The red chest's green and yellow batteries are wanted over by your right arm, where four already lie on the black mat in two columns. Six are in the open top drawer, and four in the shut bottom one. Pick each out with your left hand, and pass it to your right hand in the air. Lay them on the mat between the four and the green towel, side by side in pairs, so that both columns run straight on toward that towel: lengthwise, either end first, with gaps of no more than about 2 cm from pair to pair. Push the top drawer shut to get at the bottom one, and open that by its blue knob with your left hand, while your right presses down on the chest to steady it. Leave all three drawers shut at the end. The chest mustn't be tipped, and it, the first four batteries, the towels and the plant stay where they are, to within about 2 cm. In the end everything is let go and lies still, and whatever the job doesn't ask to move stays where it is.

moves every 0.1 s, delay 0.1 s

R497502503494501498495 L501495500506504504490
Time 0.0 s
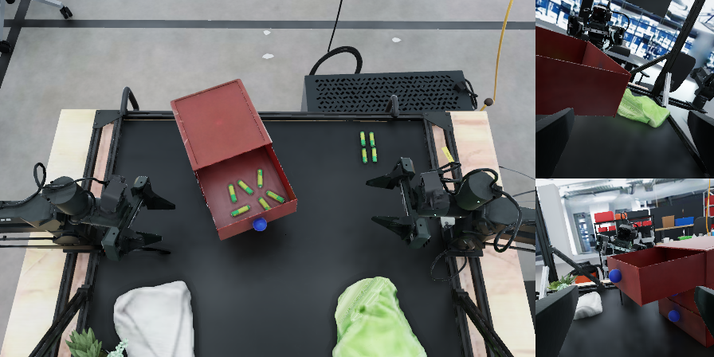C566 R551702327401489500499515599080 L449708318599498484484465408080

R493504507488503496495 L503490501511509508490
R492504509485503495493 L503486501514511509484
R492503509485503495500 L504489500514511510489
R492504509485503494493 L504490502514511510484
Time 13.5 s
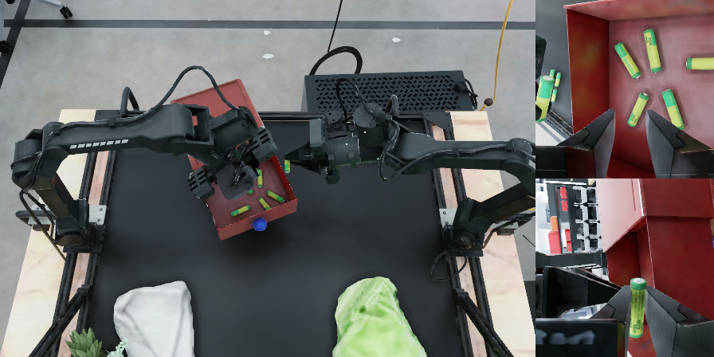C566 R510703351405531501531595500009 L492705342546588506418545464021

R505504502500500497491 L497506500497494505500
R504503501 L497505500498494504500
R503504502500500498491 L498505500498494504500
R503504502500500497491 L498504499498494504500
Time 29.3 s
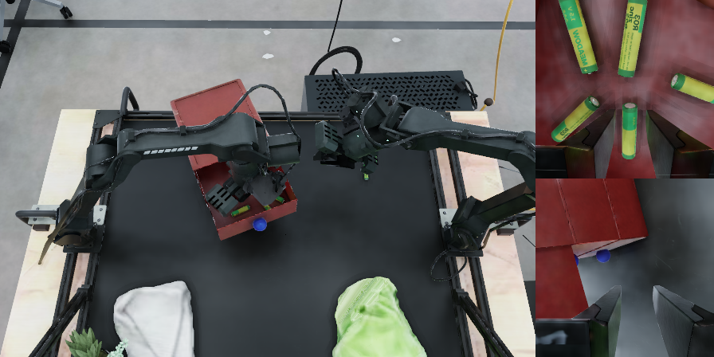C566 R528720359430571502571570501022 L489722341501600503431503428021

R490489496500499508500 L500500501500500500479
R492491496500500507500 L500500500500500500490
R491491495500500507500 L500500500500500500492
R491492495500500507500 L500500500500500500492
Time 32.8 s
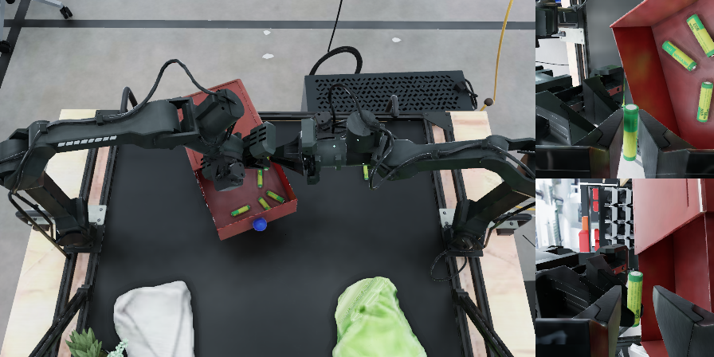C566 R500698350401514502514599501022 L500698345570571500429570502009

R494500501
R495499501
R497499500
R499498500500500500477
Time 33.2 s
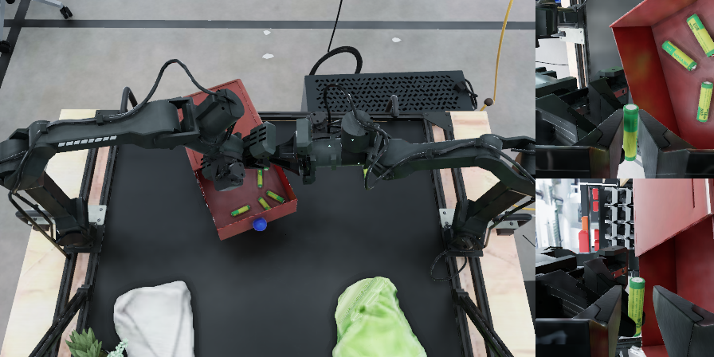C566 R498698350401514502514599501022 L500698345570571500429570502009

R499500500500500500477
R499499500500500500489
R500499500500500500491
R500499500500500501491
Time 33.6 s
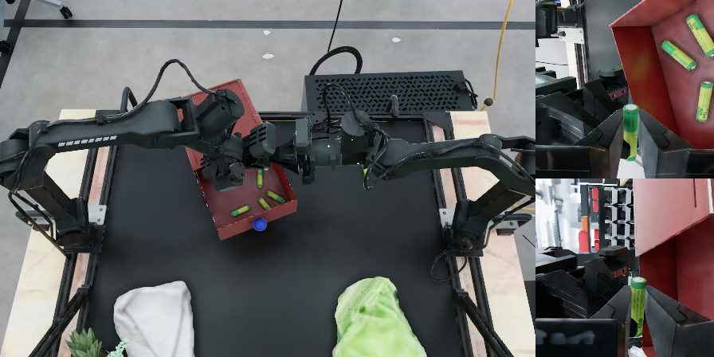C566 R498698350401514502514599501009 L499698345570571500429570502009

R500500500500500500491
L500500500500500500514
L500500499500500500513
L498498500500500500510
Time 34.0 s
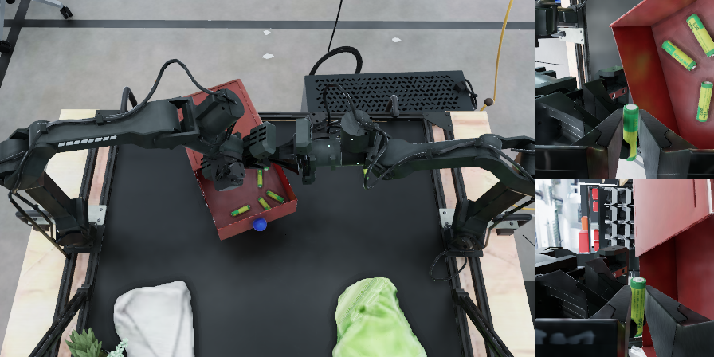C566 R498698350401514502514599501009 L500698345570571500429570502020

R501499500 L496497500
R507501500500500498491 L496497500
R513503501500500496491 L497499500501500501500
R515504501500500495491 L498500500
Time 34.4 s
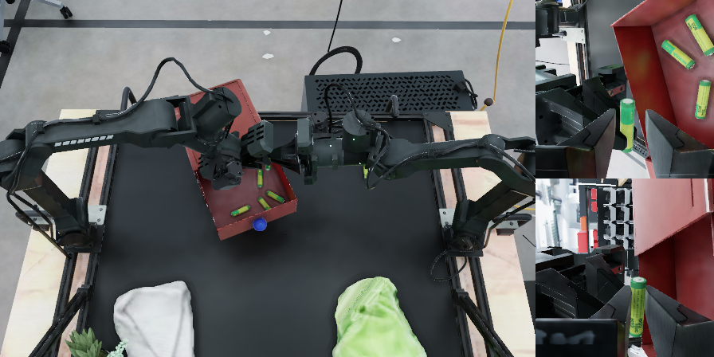C566 R501698350401517502517599501009 L498697345570571500429570502021

R513504500500500495491 L498499500500500501500
R513505500500500495491 L499501499500500502500
R513507502500500494491 L499502499500500503500
R513508503500500493491 L499503501500499504500
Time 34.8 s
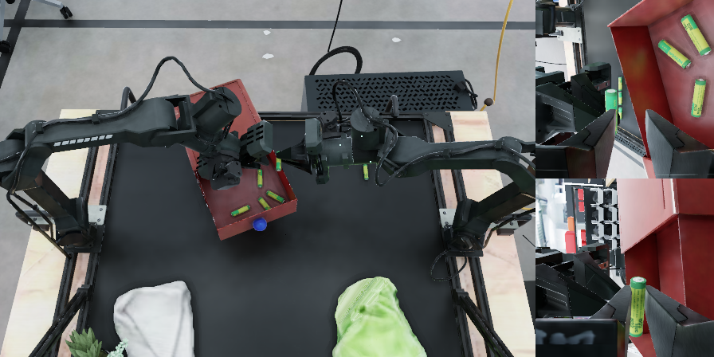C566 R506700351403524502524597501009 L498697345568573501427568502021

R512508503500500494491 L499502500500500504500
R512508503500500494491 L499502500501500503500
R511509503500500494491 L499502500501500503500
R511509504500500493491 L499502500
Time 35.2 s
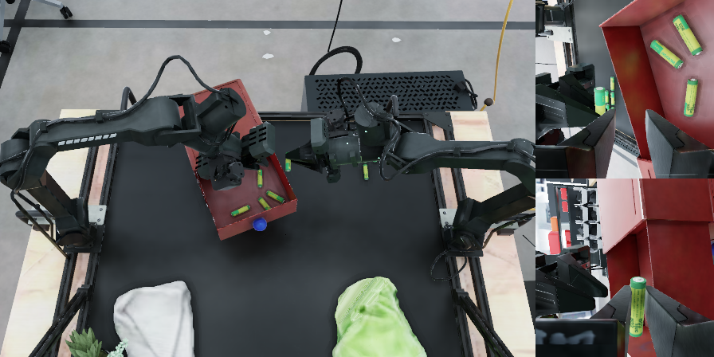C566 R510703352405531502531595501009 L497698345565576501424565501021

R511509504500500494491 L499502500500500502500
R511509504500500494491 L500503500500499503500
R511510504500500493491 L500503500500499503500
R511510503500500493491 L499503500500500503500
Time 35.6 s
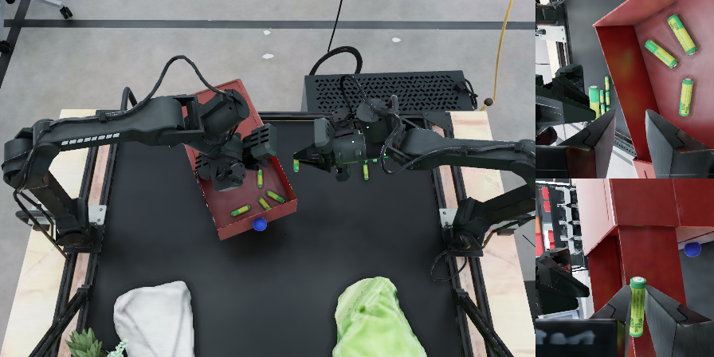C566 R515706353408540502540592501009 L497699345562578502422562501021

R510508504500500494491 L500503500
R510509504500500494491 L500502500500500502500
R511509504500500494491 L499503500500499503500
R511509504500500494491 L499503500501500503500
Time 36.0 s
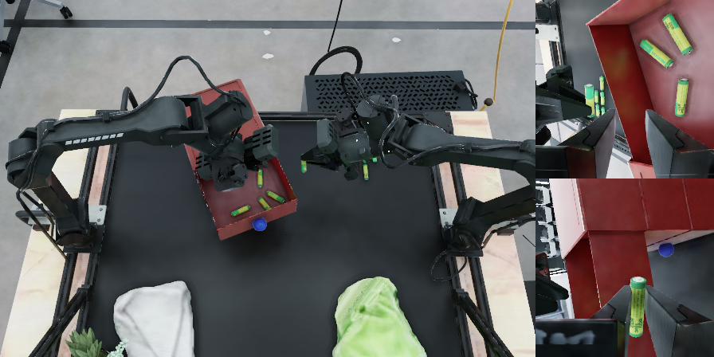C566 R519710355412548502548588500009 L497700345559580502420559501021

R510509503500500494491 L500503501501500503500
R510508504500500494491 L500503500500500503500
R511508504500500494491 L499503500500499503500
R511509504500500494491 L499503500500500503500
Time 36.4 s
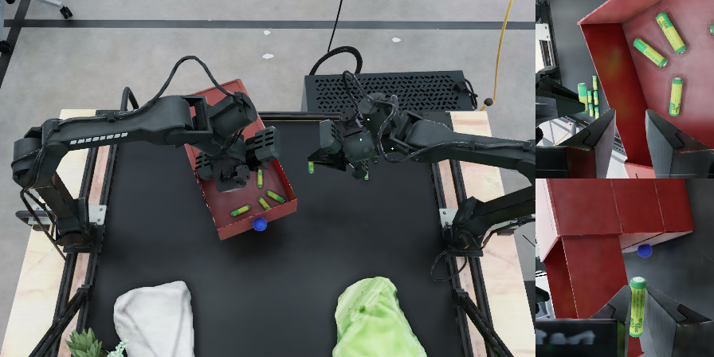C566 R524714356417556502556583500009 L497702345556583503417556501021

R511509504500500494491 L500502500500500502500
R510508504500500494491 L500502500501500502500
R511509504500500493491 L500502500501499502500
R511509504500500493491 L500503501500500503500
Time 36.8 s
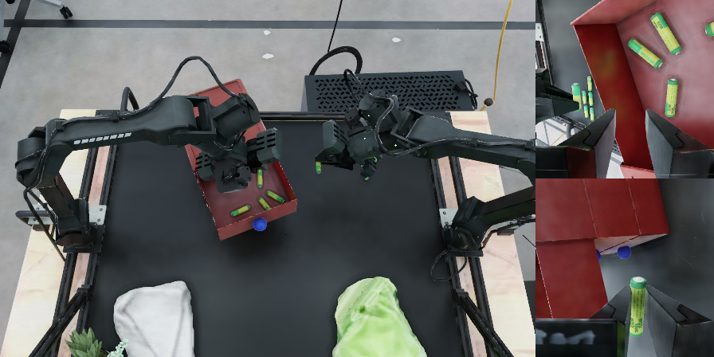C566 R528717357422562502563578500009 L496703345553585503415553501021

R511509504500500494491 L500502500
R510509504500500494491 L499502500500500502500
R510509504500500494491 L500503500500499502500
R511510505500500493491 L500503500500499503500
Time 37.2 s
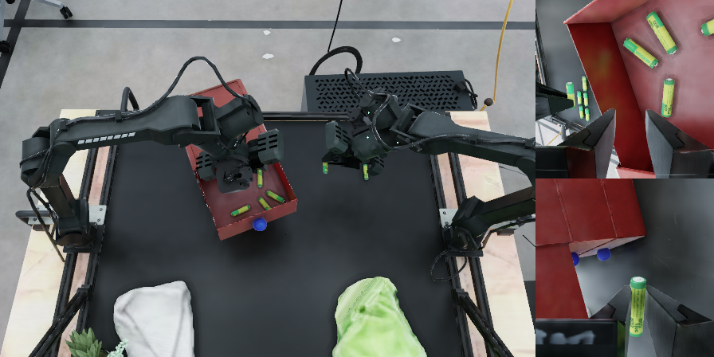C566 R533721359428569501569572500009 L496704345551586503414551501021

R511509504500500494491 L500503501
R511508505500500494491 L499503500501500502500
R511510504500500493491 L499503499501500502500
R511510505500500493491 L500503500500500503500
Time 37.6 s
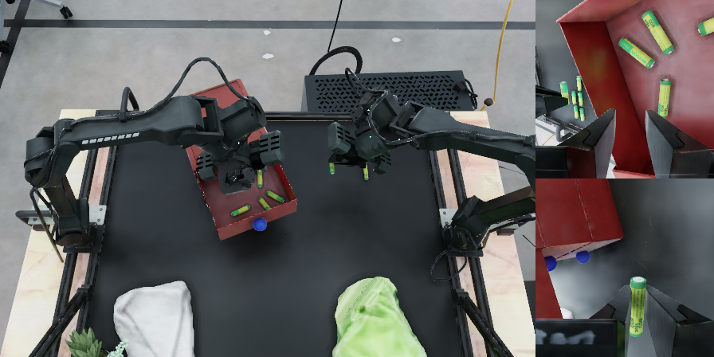C566 R537725361434575501575566500009 L496705345548588504412548500021

R511509505500500494491 L500502500
R510509504500500494491 L500503500500500503500
R511508504500500494491 L500503500
R511509505500500494491 L500503501501499503500
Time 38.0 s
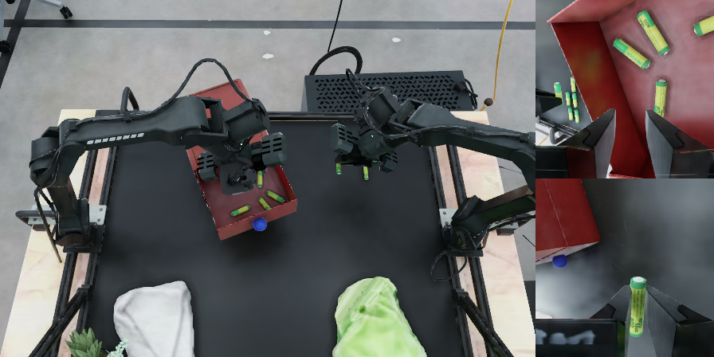C566 R542728362441581501581559500009 L496706345545589504410545500021

R511509504500500494491 L499503500
R510509504501500493491 L499503500500500503500
R511509504501501493491 L500503500
R512509505500501494491 L500503501500500503500
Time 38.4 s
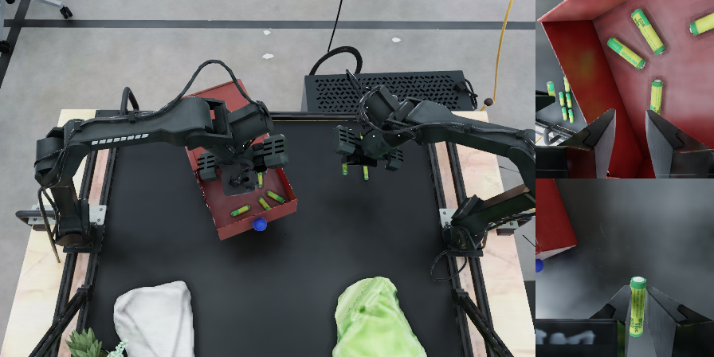C566 R546732364449586501586551500009 L496707345541591505409541500021

R511509505500500494491 L500502500
R511510504500500494491 L500502500501499503500
R511509504500500493491 L500503500501499503500
R512509504500500493491 L500503500500500503500
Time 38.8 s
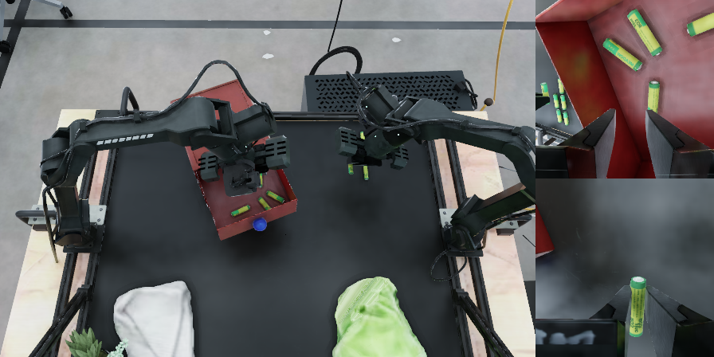C566 R550735365456590501590544500009 L496708345538592505408538500021

R511509504500500493491 L500502500500500503500
R511509504500500494491 L500502500500500503500
R511509504500500494491 L500502500500499504500
R511509505500500494491 L499502500500499504500
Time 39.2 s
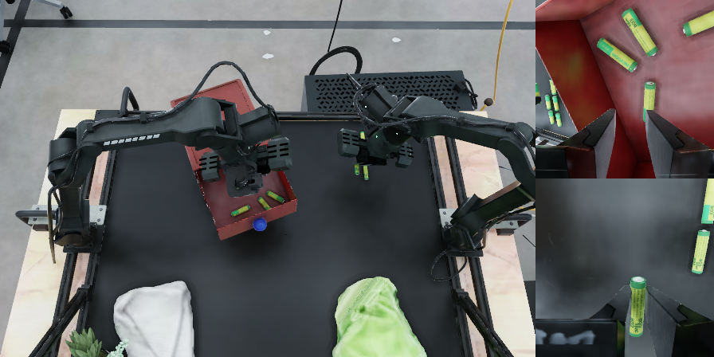C566 R555739367465594501594535500009 L496709345534594506406534499021

R511510505500500493491 L499502500500500504500
R511509504500500493491 L500502500500500503500
R511509504500501494491 L500502501501500503500
R511509504500500494491 L500502500501499504500
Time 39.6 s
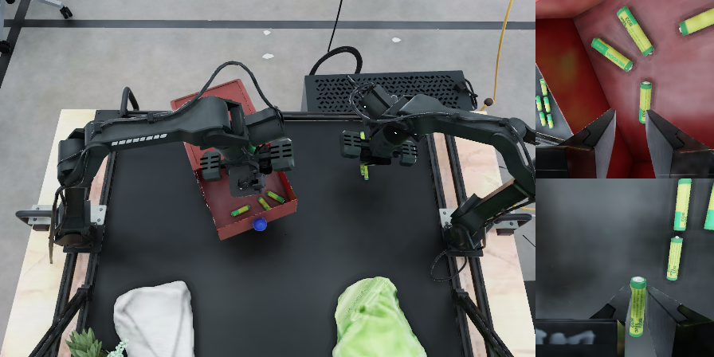C566 R559743368473596501596527500009 L496710346529596506404529499021

R512509504500500493491 L499502500500500504500
R512509504500500493491 L499502500500500504500
R512509505500501494491 L500502500500500504500
R512510505500500494491 L500501500501499504500
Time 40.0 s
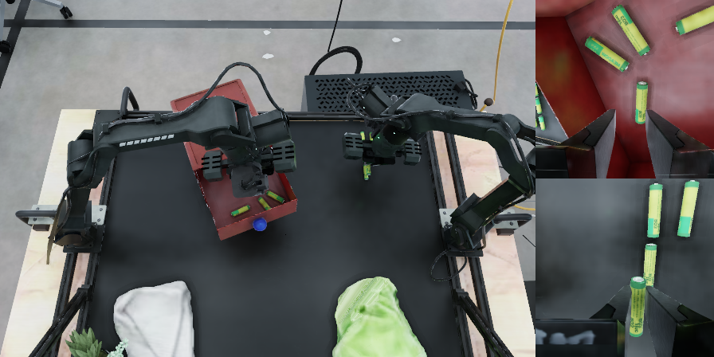C566 R564747370483599501599517500009 L495711345523597507403523499021

R511509505500500494491 L500501501501499503500
R507505502500500496491
R506504502500500496491 L500501500500500502500
R507506503500500496491 L500502500500500503500
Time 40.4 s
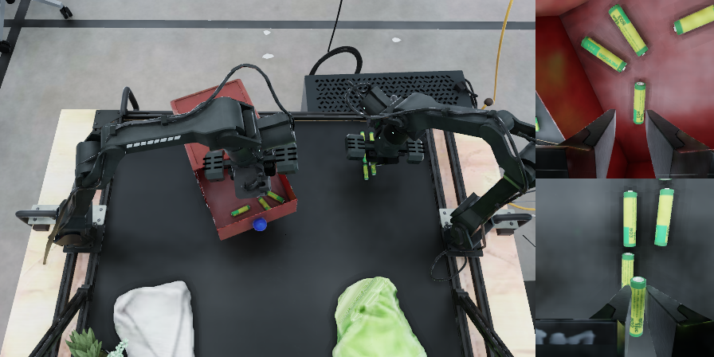C566 R568749371489599500599511500009 L495711346520598508402520498021

R507506502500500496491
R505507501500500497491
R502508501
R502508501500500498491 L500500500500500501500
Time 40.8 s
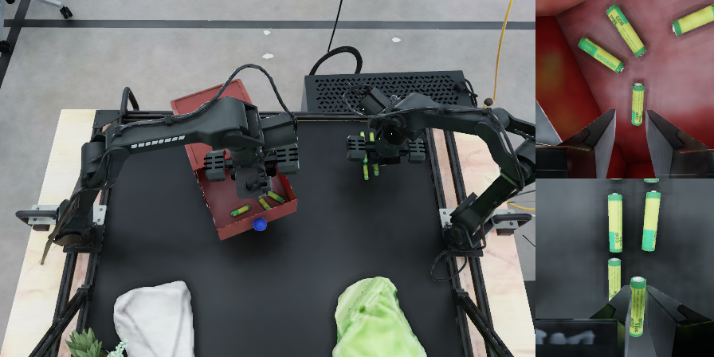C566 R570751372493600500600507500009 L495712346518598508402518498021

R502507500
R502506500500500498491
R501506501
R501506501
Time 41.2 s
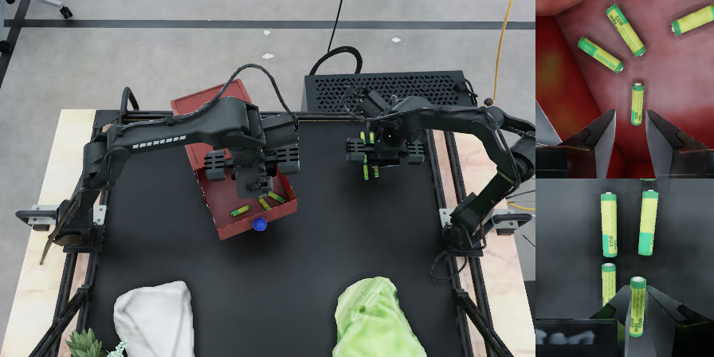C566 R571754372496600500600504500009 L495712346517598508401517498021

R501505501500501499491
R502505500 L500501500500500501500
R502505500500500498491
R502505500
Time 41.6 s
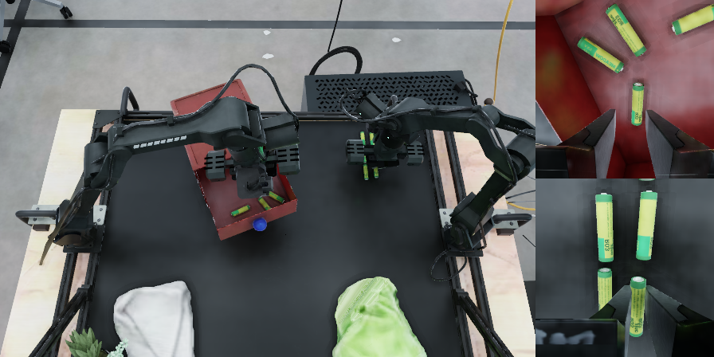C566 R571756372497600500600503500009 L495712346516598508401516498021

R501505501
R501505500500500499491
R501506500
R502506500500500498491
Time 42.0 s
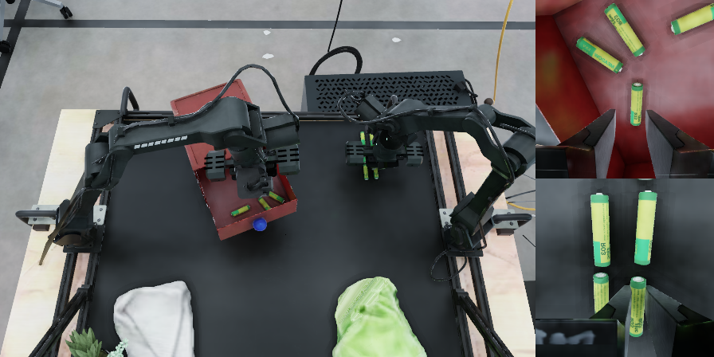C566 R572758373499600501600501500009 L495712346516598508401516498021

R502505501 L500500500500500501500
R500502501
R500501500
hold
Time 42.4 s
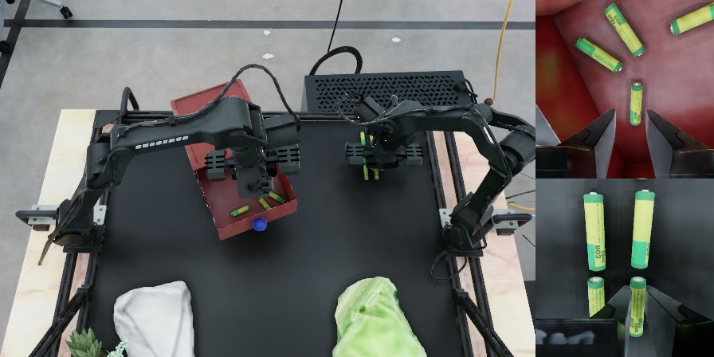C566 R572759373500600501600500500009 L495712346515599508401515498021

hold
R500501499500500500514 L500503500
R500501500500500500510 L500506501500500502500
R500495499499500500507 L500508500
R500489499 L500507500500500502500
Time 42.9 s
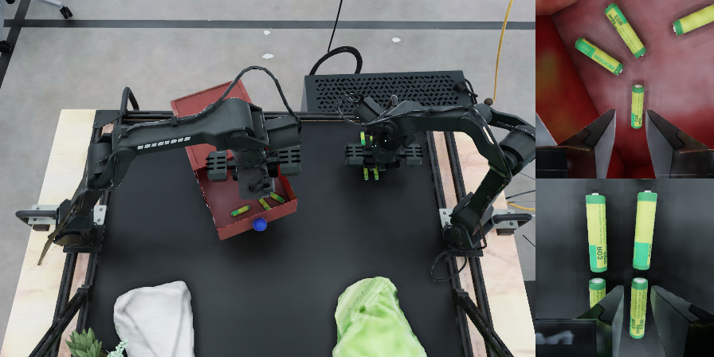C566 R572759373500600501600500500019 L495713346514599508401514498021

R499485500 L500508500500500502500
R499485500 L500506500500500502500
R496486499501500503500 L499508500500500503500
R493486497500500506500 L500507500
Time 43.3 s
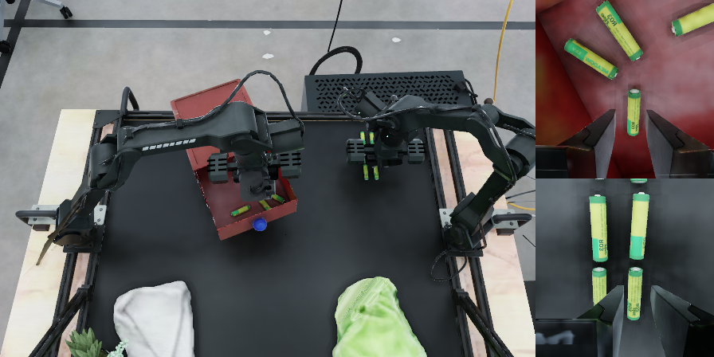C566 R572754372500600501600500500019 L495716346510599508401511498021

R492487496500500507500 L501507500500500502500
R492488496500500507500 L500508500
R491488496500500507500 L500508500500500503500
R490489495500500508500 L500508501
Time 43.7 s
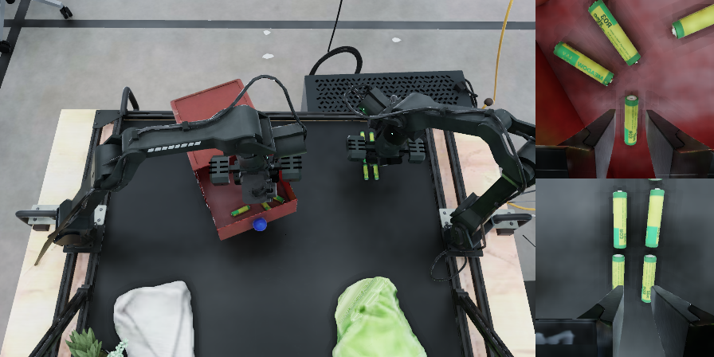C566 R569749371491600501600509500019 L495719346508599508400508498021

R490489494500500508500 L500507500500500502500
R490489495500500508500 L499506500500500502500
R491489495500500508500 L500504500
R490489495500500509500 L500503500
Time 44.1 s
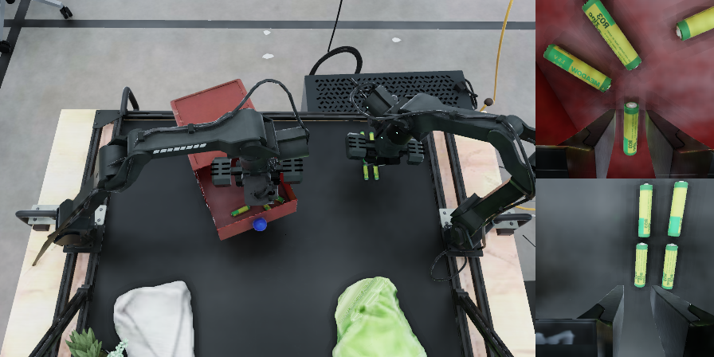C566 R565744369479598501598521500019 L495722346505600508400505498021

R490489495500500509500 L500502500500500501480
R490489495499500508500 L500500500500500501480
R490489495499500508500 L500500500500500500491
R491489495500500508500 L500500500500500500492
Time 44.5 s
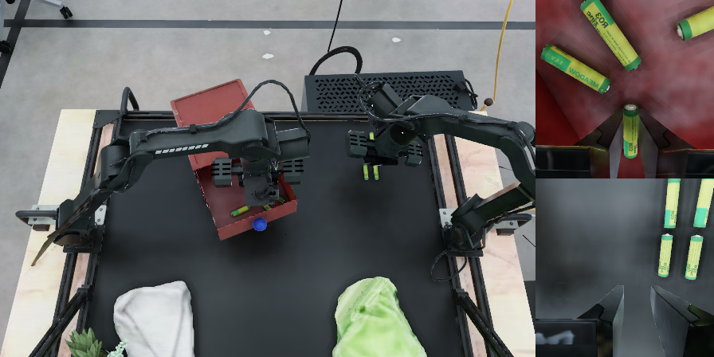C566 R561741368469595501595531500019 L495722346504600508400505498009

R491488495500500508500 L500500500500500500492
R490488494500500508500 L500494500500500498492
R490488495500500508500 L500488499500500496492
R490489495500500508500 L499485499500500496492
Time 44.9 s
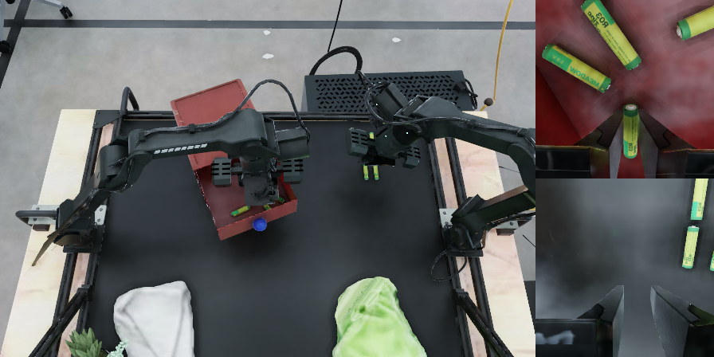C566 R557736365458591501591542500019 L495720346507599509400507498009

R490489495500500508500 L500486499500500496492
R491489495500500508500 L500486499500500496492
R491489495500500508500 L500485499500500495492
R490488495500500508500 L501484499499500495492
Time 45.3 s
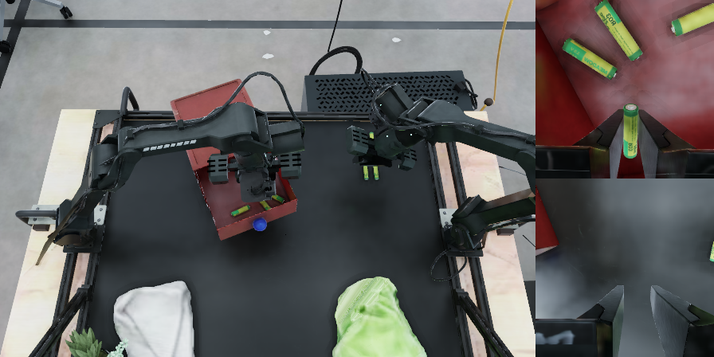C566 R553732364448585501585552500019 L495714346513599509401513498009

R490489495500500508500 L500485499499500495492
R491489495500499508500 L502486499500501495492
R491489495500500508500 L504486499500501495492
R490488494500500509500 L506486499500500495492
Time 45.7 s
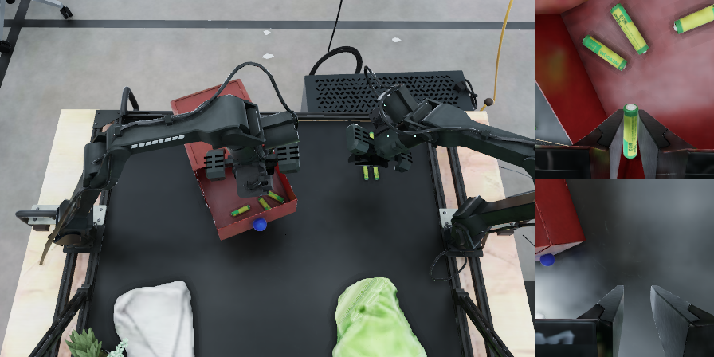C566 R550728362440580501580560500019 L496709346518598508402519497009

R490488495499500509500 L505486499500500494492
R491488495500499508500 L507487498500501492492
R491488495500500508500 L510489499500501490492
R491489495500500508500 L512490499500501488492
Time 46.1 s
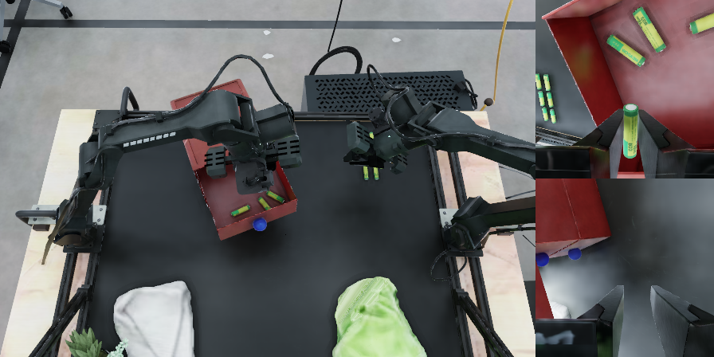C566 R545723360430572501572570501019 L499704345530595508405530498009

R491489495499500508500 L513491500500501488492
R491489494500500508500 L513492499500501489492
R491489494500500508500 L513493499500501489492
R491489495500500508500 L513495499500501490492
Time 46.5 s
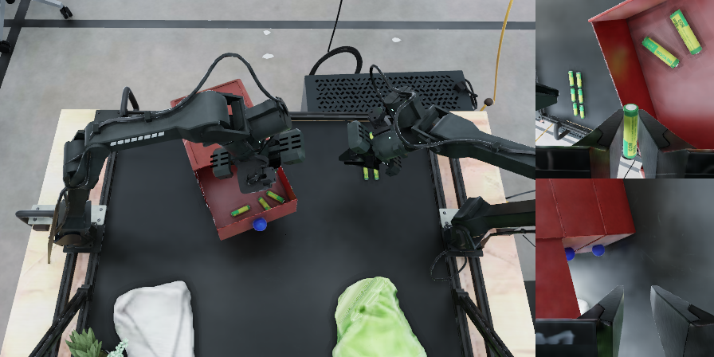C566 R542719358424564502565576500019 L504701345543590508410543499009

R490488494500500508500 L514496499501502490492
R490488495500500508500 L514496500501501491492
R491488495499500508500 L513496500500501491492
R492489495499500508500 L509497499500501493492
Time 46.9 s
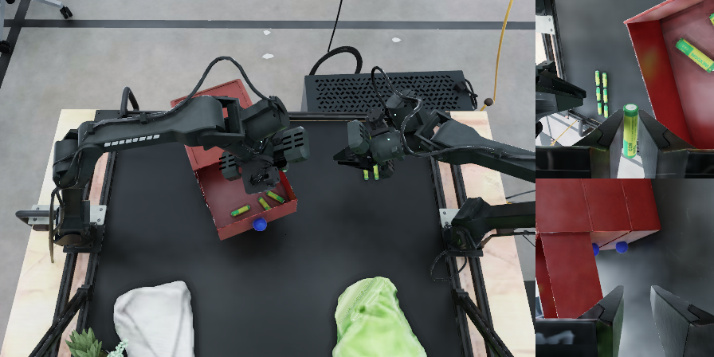C566 R538715357417556502556583500019 L509700345555583508416555500009

R492489495500500508500 L506499499500501496492
R491489495500499508500 L505498500500501497492
R491489495500499508500 L505498499500500497492
R491488495500500508504 L505499500500500497492
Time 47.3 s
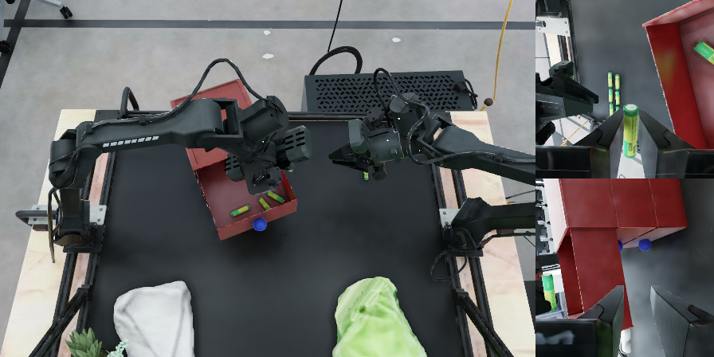C566 R534711355411546502546589501019 L512699345560580507420560501009

R491489495500500508500 L505500499500501497492
R491489495500500508500 L505499500500501497492
R492490495500500507500 L504498500500501497492
R495494497500500505500 L502499500
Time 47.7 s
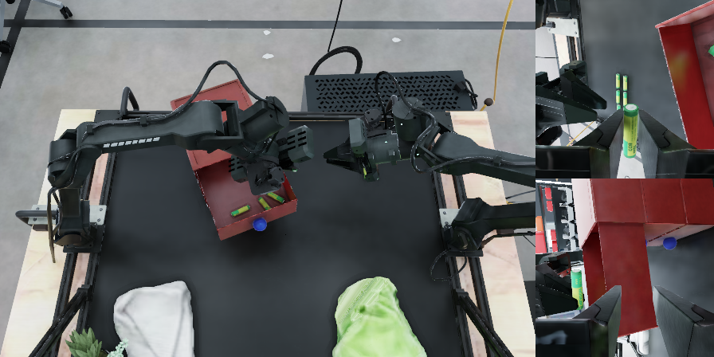C566 R530706353407536502536593501022 L514699345563577507423563501009

R496494498499500505500 L502499500500500498492
R495493497499500505500 L503499499500500497492
R494492497500500505500 L503499499
R495494497500500504500 L502499500
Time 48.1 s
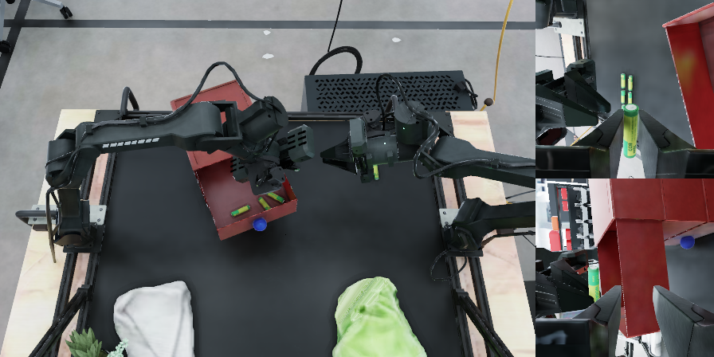C566 R528703352404529501529596500022 L515699345566575507425566501009

R496495498500500504500 L502498499500500498492
R496496497499500503500 L503499499
R496496498500500503500 L502499500
R496496498500500503500 L502500500500501499492
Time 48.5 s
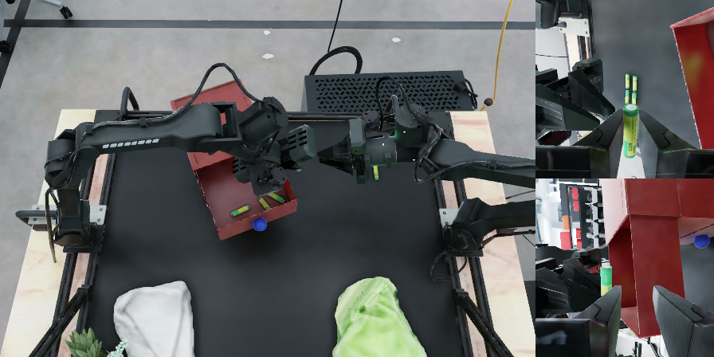C566 R526701351403524501524597500022 L516698345567574507426567501009

R498498499
R499498499 L501500500
R498497498500500502500 L501499500500500499492
R497496498500500503500 L501499500
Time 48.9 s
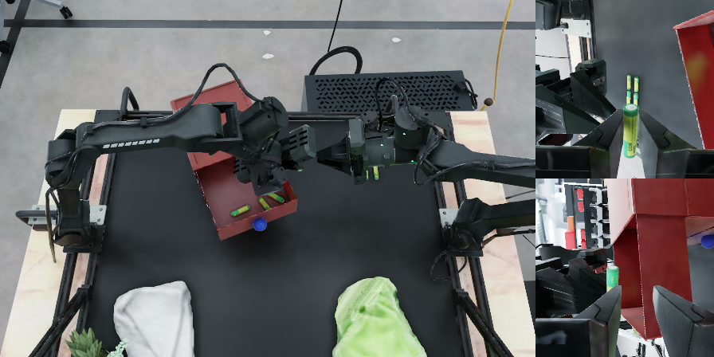C566 R526700350402522502522598501022 L517698345568573506427568501009

R497496498500500503500 L502500500500500498492
R497496499500500503500
R497496498 L502500499
R497497498499500503500 L501499499500500499492
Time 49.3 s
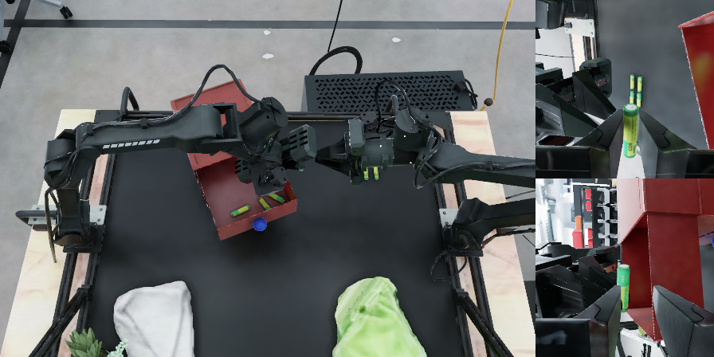C566 R524698350402517502517598501022 L517698345569572506428569502009

R497496498499500503500 L501499500
R497496499500500503500 L502500500500501499492
R498498499
hold
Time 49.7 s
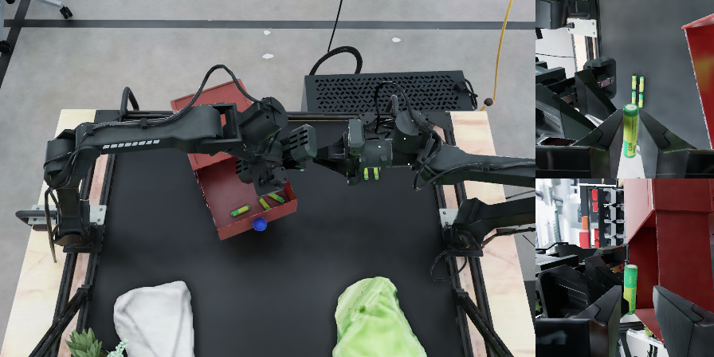C566 R523697349401514502514599501022 L518698345570571506429570502009

hold
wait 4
R494501500
R488501500
R485500500
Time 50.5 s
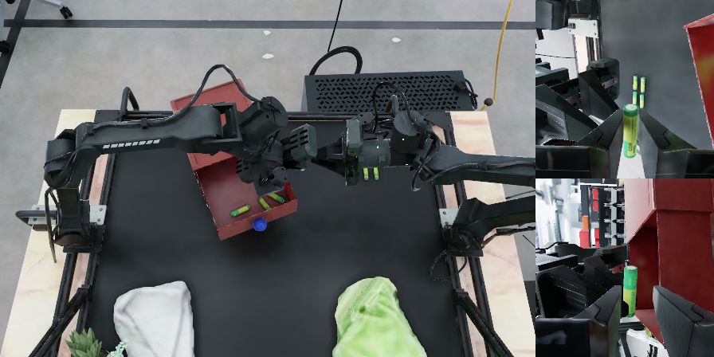C566 R522698349401514502514599501022 L518698345570571506429570502009

R490498500
R494499499499500500500
R494499500
R495500500
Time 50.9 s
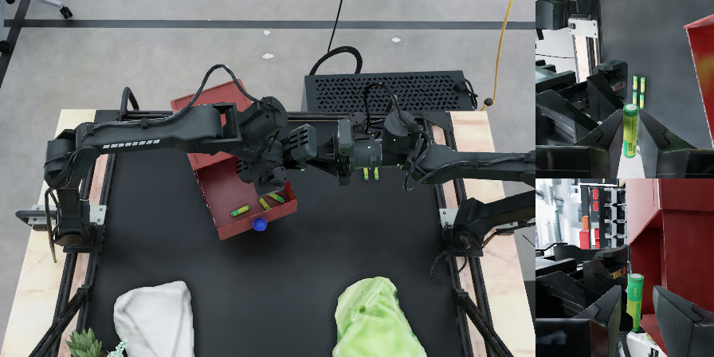C566 R518698349401514502514599500022 L518698345570571506429570502009

R497500501
R499499500500500500477
R499499500500500500477
R499499500500500501489
